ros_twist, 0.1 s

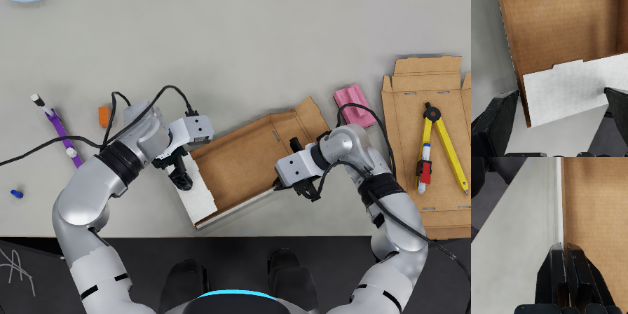R 271 -68 39, -30 62 -72, 88 47 4, 2. L 290 113 58, -23 -26 -94, -88 -36 31, 72. Camera 60 6 938, 28 1 -96, 3 -100 0

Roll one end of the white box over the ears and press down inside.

right_twist: {linear: {x: 0.000, y: 0.000, z: 0.000}, angular: {x: 0.00, y: 0.00, z: 0.00}}
right_gripper: {position: 0.000}
left_twist: {linear: {x: 0.008, y: 0.011, z: -0.009}, angular: {x: 0.09, y: 0.03, z: 0.03}}
left_gripper: {position: 0.071}
